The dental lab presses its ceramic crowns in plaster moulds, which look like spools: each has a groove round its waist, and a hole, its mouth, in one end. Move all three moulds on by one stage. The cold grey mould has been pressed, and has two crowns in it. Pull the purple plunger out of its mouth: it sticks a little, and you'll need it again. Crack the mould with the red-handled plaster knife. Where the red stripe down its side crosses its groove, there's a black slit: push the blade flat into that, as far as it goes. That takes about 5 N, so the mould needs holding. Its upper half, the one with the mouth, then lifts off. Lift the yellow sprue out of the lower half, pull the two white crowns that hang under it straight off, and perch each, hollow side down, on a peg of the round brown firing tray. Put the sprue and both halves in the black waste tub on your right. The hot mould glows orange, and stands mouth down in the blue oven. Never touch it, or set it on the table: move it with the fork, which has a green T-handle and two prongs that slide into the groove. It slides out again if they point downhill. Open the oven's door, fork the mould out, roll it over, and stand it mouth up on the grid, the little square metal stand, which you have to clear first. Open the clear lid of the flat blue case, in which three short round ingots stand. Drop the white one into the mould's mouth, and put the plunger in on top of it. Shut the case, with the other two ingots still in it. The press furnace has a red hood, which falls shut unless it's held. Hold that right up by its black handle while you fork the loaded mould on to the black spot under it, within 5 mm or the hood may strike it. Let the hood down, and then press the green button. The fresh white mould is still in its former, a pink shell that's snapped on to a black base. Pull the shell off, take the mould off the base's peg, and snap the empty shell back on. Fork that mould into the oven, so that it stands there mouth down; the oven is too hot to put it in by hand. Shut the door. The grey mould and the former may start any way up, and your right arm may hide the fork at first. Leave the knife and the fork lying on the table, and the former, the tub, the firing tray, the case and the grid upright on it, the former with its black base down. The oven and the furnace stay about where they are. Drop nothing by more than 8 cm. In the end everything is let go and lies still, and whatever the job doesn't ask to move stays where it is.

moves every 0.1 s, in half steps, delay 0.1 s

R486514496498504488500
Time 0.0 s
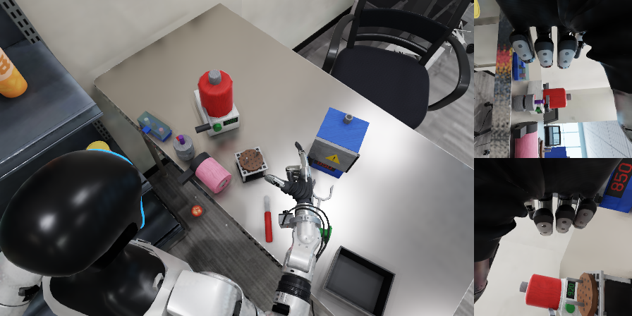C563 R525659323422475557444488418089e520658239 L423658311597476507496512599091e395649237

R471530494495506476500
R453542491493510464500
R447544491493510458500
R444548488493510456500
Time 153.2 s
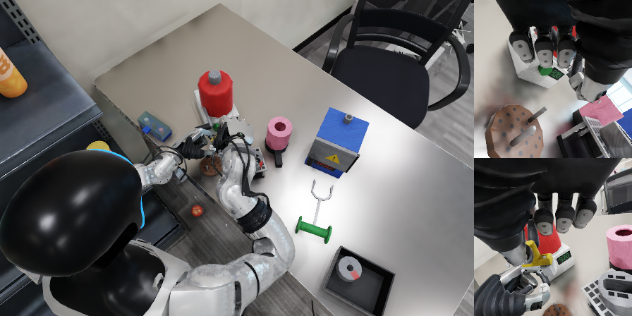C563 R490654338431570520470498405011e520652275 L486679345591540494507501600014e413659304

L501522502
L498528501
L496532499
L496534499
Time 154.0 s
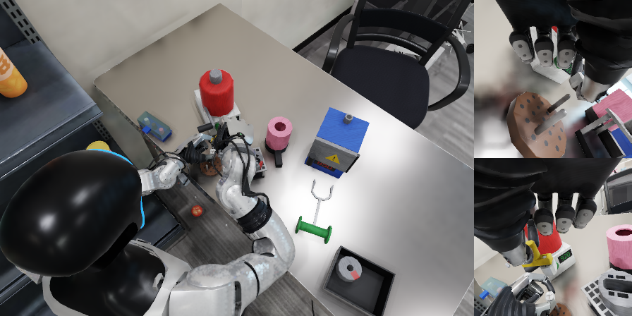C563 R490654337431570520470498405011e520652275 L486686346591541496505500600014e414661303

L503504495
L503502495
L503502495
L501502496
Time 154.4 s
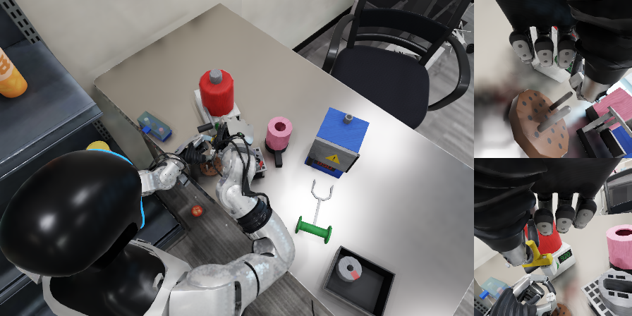C563 R490654337431570520470498405011e520652275 L486686345591541495505500600014e415661302

L501502496
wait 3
L501498498500498494490
L503498495500496487490
L501496498501496489490
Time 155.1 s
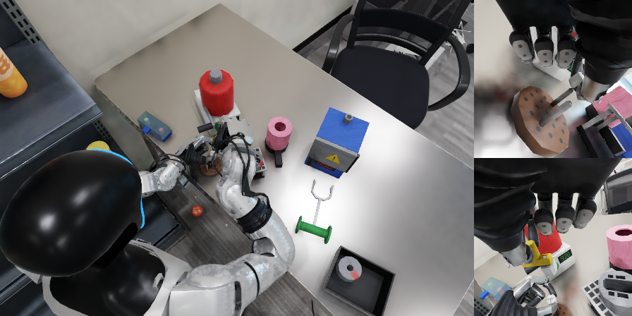C563 R490654337431570520470498405011e520652275 L487687344592538495506500600014e414662302

L501494502503496495490
L499496504
L499498504
hold
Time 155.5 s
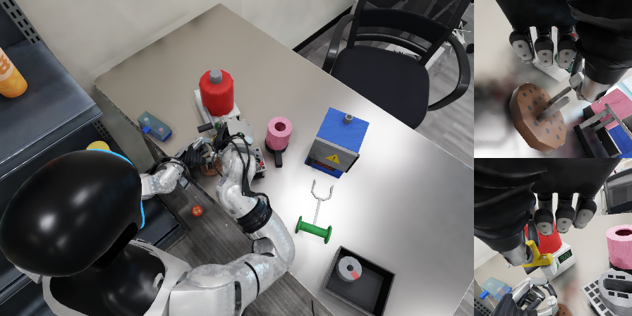C563 R490654337431570520470498405011e520652275 L487686344593537497504499600014e414662301

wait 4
L499500502499500498490
L499502502
L501508502
L500514500
L499516498
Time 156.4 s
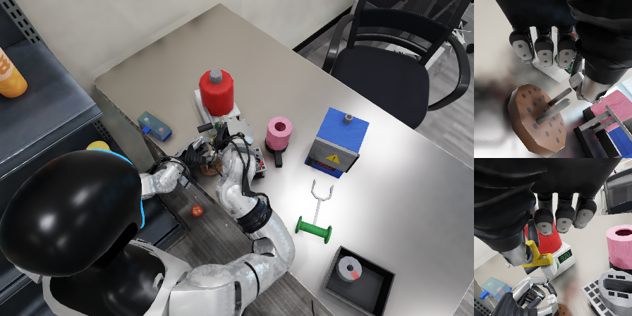C563 R490654337431570520470498405011e520652275 L487687345593535497503499600014e415663301

L499518496
L501516496
L499514496
L498510494
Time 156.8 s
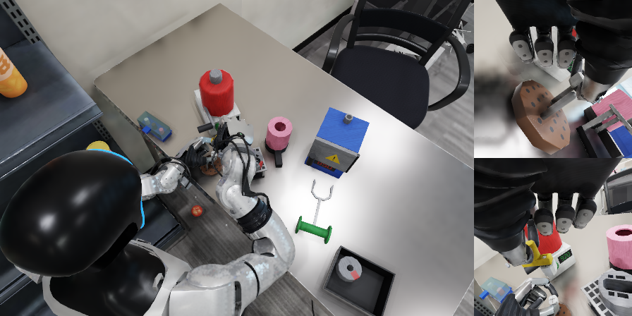C563 R490654337431570520470498405011e520652275 L487688345594535497504499600014e415663301

L499506496
L499506496
L499506496
L499504496
hold
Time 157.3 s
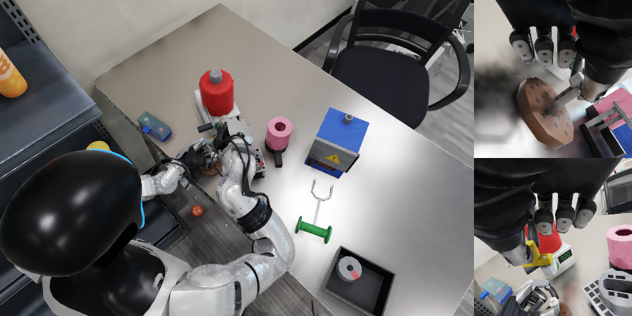C563 R490654337431570520470498405011e520652275 L487689345593535497504499600014e415663300

L499502498500500500514
L499502498500500500510
L499502498498500501507
hold
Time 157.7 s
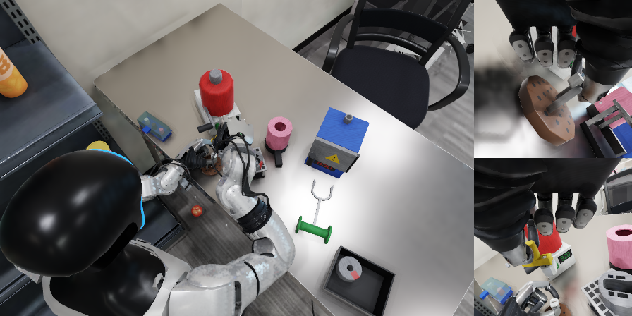C563 R490654337431570520470498405011e520652275 L487689345593536497504499600018e415663300

hold
hold
hold
hold
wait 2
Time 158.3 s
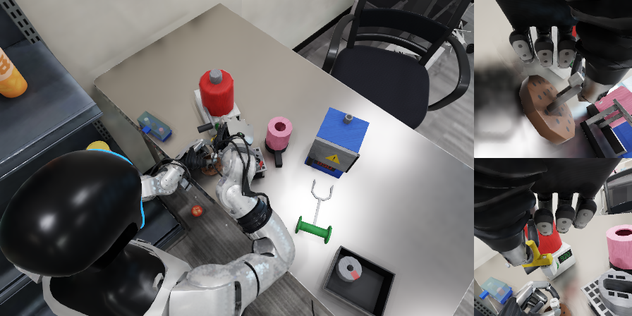C563 R490654337431570520470498405011e520652275 L487689344593536496504500600018e415663300

R498512501 L501492502499492498500
R498526501499502498491 L501484504501484498500
R498526499 L501480504502476499505
R498518499 L500482500500472500505
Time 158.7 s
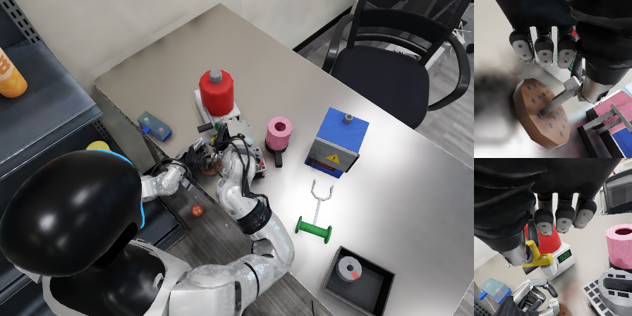C563 R489656338431570521469498405011e520653275 L487687345594535504496499600019e417664300

R500508500 L499486498498468501506
R498508499 L498486499498464501505
R498506499 L491466492501474502500
R499506498 L485448486501486502500
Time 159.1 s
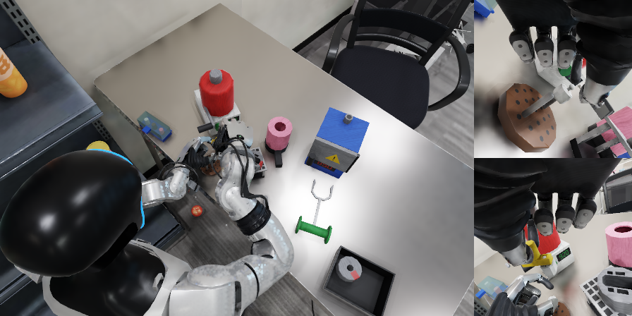C563 R489656338432570521469499405011e520653274 L487683345591535521477500597023e420665299

R500506500 L484432476499504498500
R500504500 L484436474499514496500
L486444475501518496500
L491454478501524489500
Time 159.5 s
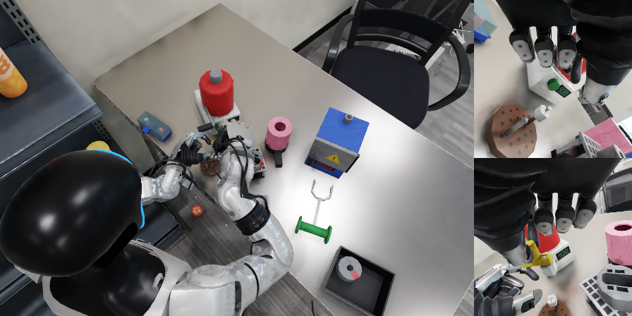C563 R489657338432570521469498405011e520654274 L483672342593533517482499598023e416664299

L492464481500526485500
L491470486500524485500
L500474485500524485500
L502478487500522485500
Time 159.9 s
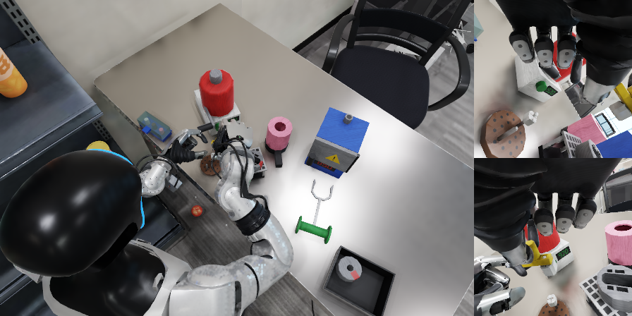C563 R489657338432570521469498405011e520654274 L481667339596527504496500600023e410661300

L503480491500520487500
L504484493501516489500
L509490495500508494500
L512498498
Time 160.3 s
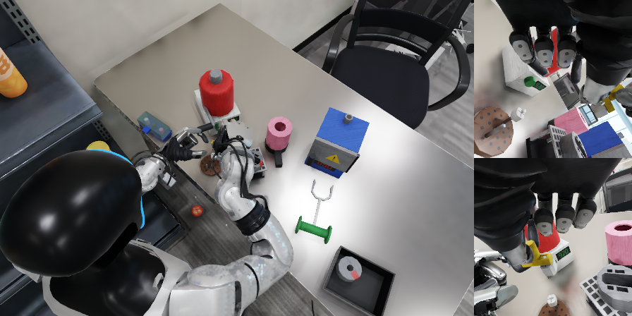C563 R489657338432570521469498405011e520654274 L482664338598521494506500600023e407660300

L513502500
L509504501
L503504503
L501504504
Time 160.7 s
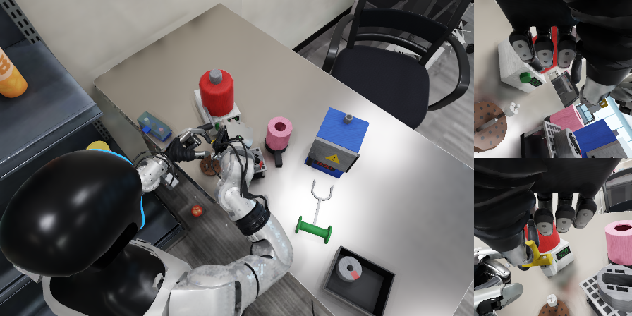C563 R489657338432570521469498405011e520654274 L484664337598521494506500600023e408660301

L501502504
hold
hold
hold
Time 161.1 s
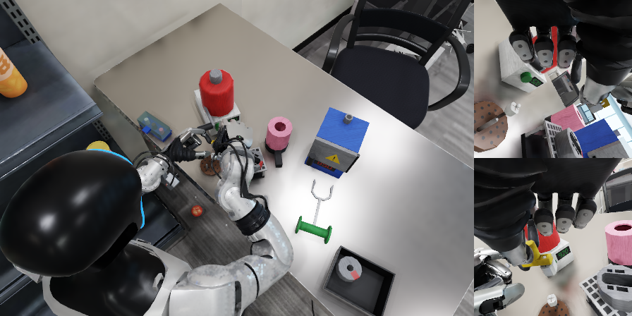C563 R489657338432570521469498405011e520654274 L484664338598521494506501600023e408660301

hold
hold
hold
hold
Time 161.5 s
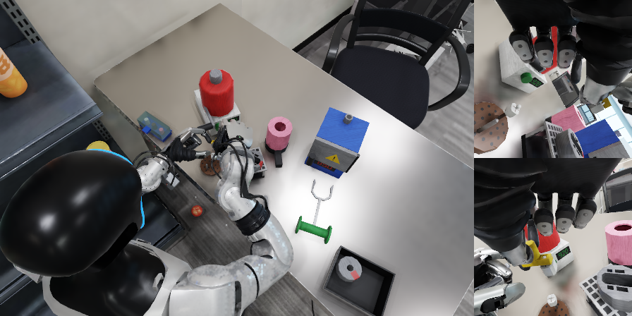C563 R489657338432570521469498405011e520654274 L484664338598521495506500600023e409660301

L507500502
L513500502
L521502502
L525504501
L525504501
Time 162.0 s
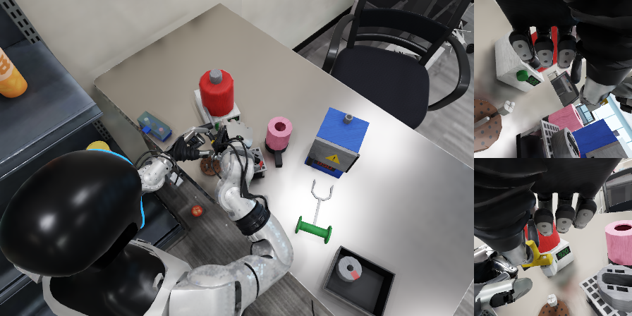C563 R489657338432570521469498405011e520654274 L488664338598520494506500600023e411661302

L521504500
L516504499
L510504499
L510504499
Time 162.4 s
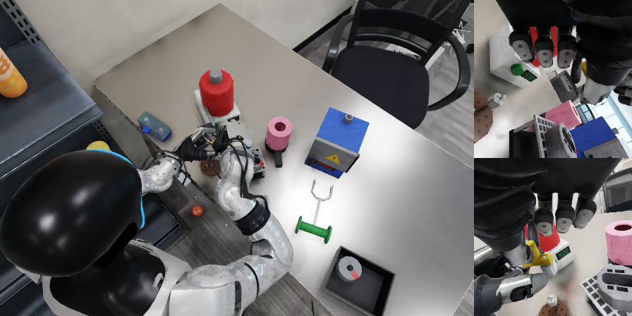C563 R489657338432570521469498405011e520654274 L491664338598521494506500600023e415661303

L513502500
L516502499
L513502500
L508502500
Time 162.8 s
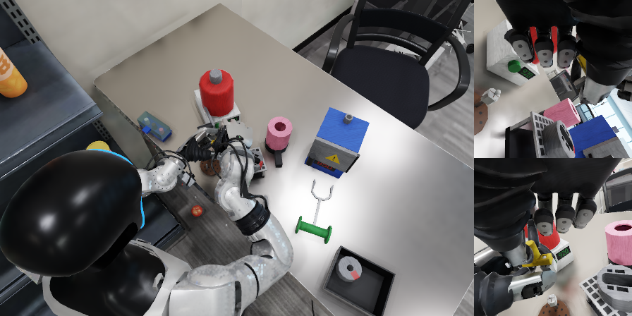C563 R489657338432570521469498405011e520654274 L494664338598521494506500600023e417661303

hold
hold
hold
L500500500500502500475
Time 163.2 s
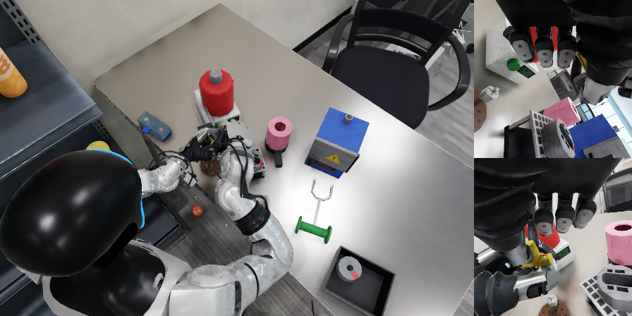C563 R489657338432570521469498405011e520654274 L494664338598521495506500600023e418661303

L500500500500502500475
L498498501501500498488
L498500501502500499488
L498498501502500499488
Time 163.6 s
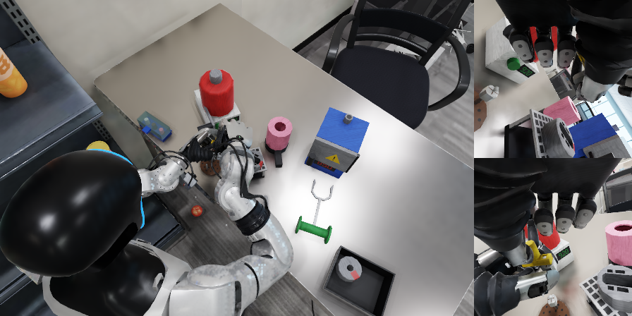C563 R489656338432570521469498405011e520654274 L494664338598521494506500600015e418661303

hold
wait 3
R502496499 L500506500
R501492498 L500512500
R501490498 L500514500
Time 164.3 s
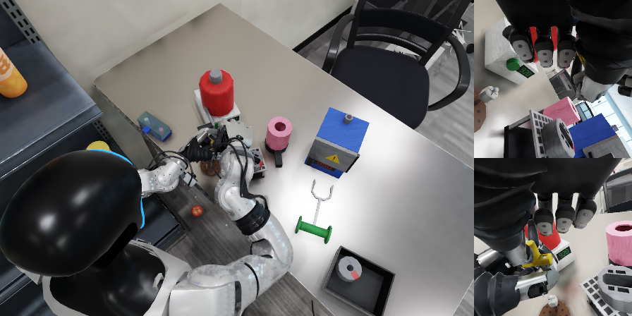C563 R489656338432570521469498405011e520653275 L494664338598520494507499600015e417661303

R500486500 L500520500
R498480501 L499524502
R498480501 L497528503495498506490
R498484501 L494530502494498506490
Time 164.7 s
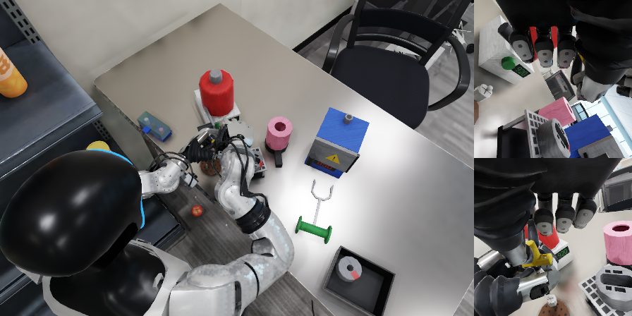C563 R489655337432570520469497405011e520653275 L494666338598519494506498600015e417662303

R500492500 L498518499
R502494499 L501508498
R500494500 L501506498
R500494500 L501506498
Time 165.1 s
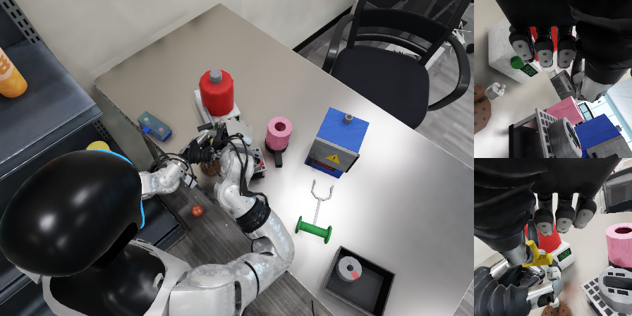C563 R489654337432570520469497405011e520652276 L494667338598520495506499600015e417662302

R502496501 L501506498
L501504498
L501504498
hold
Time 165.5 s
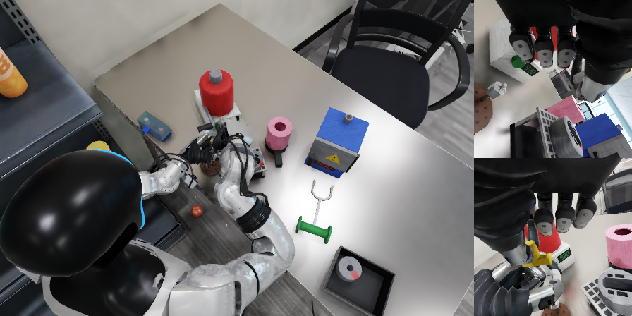C563 R489654337432570521469498405011e520652276 L494668338598520494506500600015e417662302

hold
hold
hold
L485500500
L471500501
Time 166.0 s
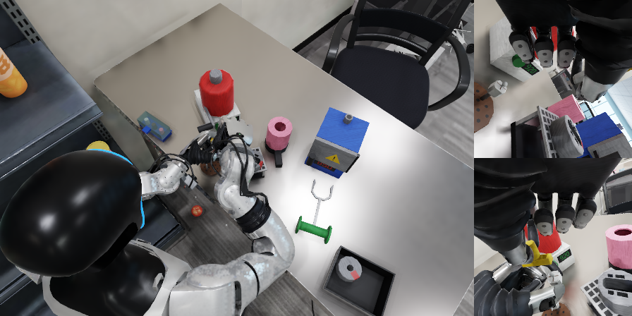C563 R489654337432570521469498405011e520652276 L493668338598521494506500600014e416662301

L459520502501496504490
L459536502501494504490
L461548502502492506490
L476532503503494503490
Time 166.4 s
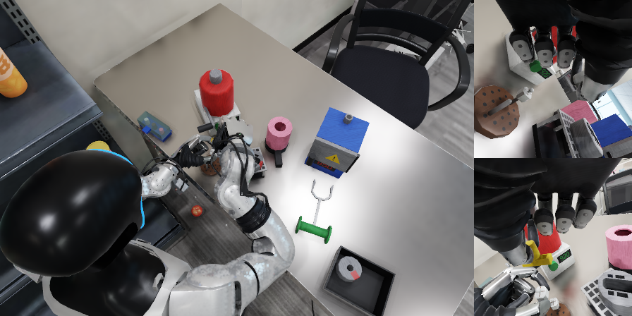C563 R489654338432570521469498405011e520652276 L486675338597524497503501600014e411663299

L484530503503494503490
L487530504503494503490
L488536502501494504490
L490530503
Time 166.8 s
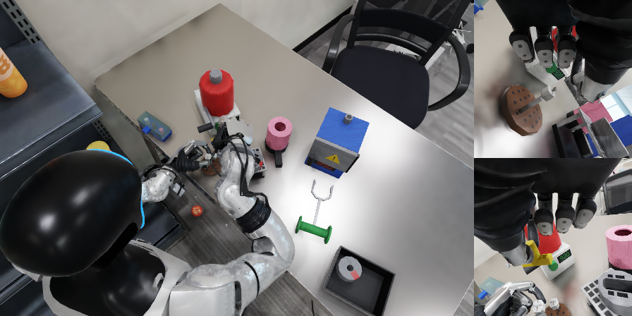C563 R489654338432570521469498405011e520652276 L483680338597526500500500600014e409664297

L492524502501496504490
L492520500
L494518500
L494514500
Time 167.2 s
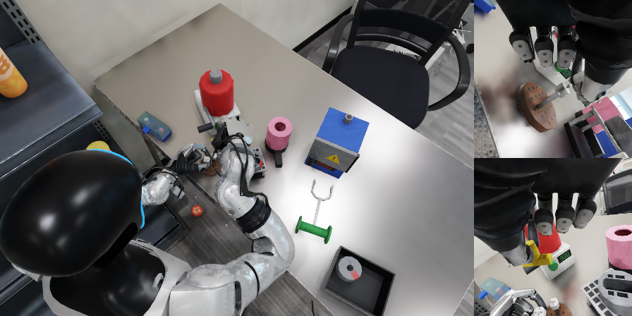C563 R489654338432570521469498405011e520652276 L482684338596528502498500600014e409665296

L496512501
L498514501
L498514501
L499510498
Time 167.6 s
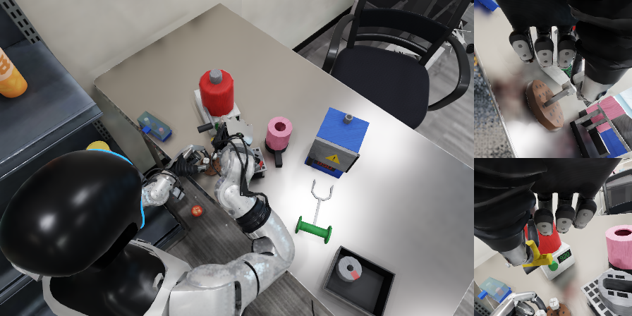C563 R489654338432570521469498405011e520652276 L482686339596527502498500600014e409665295

L499504498
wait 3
L499502496498502501490
L500504494496504499490
L501504496496504499490
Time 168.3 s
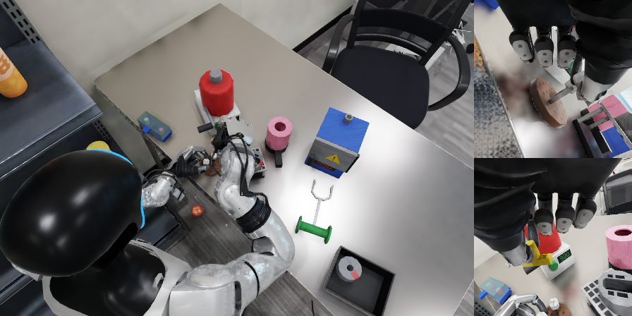C563 R489654338432570521469498405011e520652276 L482687338596528501499500600014e409665295

hold
hold
hold
hold
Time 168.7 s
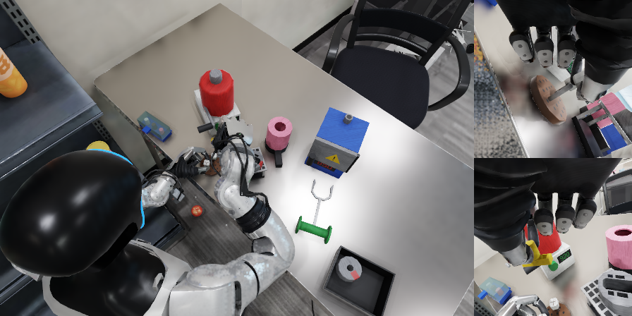C563 R489654338432570521469498405011e520652276 L482687338596527500500501600014e409665295

hold
hold
hold
hold
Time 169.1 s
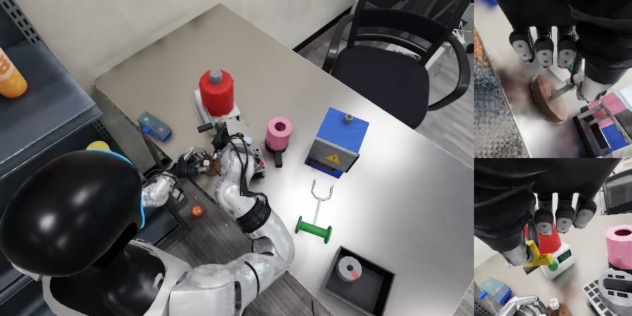C563 R489654338432570521469498405011e520652276 L482687338596527500500502600014e409665295

L500500500498502501490
L498502501494504502490
L498506501
L501508502
L501510502
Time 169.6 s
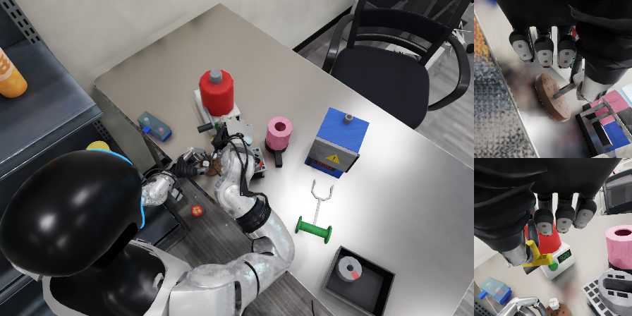C563 R489654338432570521469498405011e520652276 L482689338596528497501505600014e409665295

L500514500
L500510500
L501506498
L499504498
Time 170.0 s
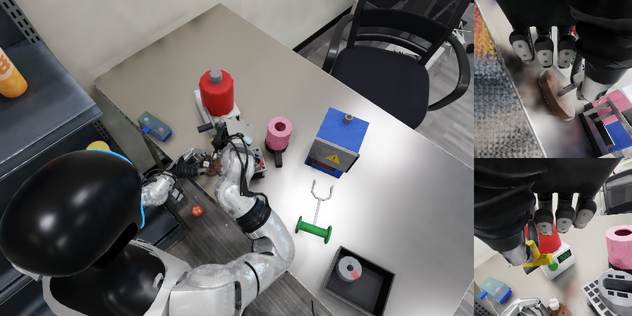C563 R489654338432570521469498405011e520652276 L482690338596528497501505600014e409665295

hold
L501502498502500499514
L499502498502500499510
L499502498500500500507
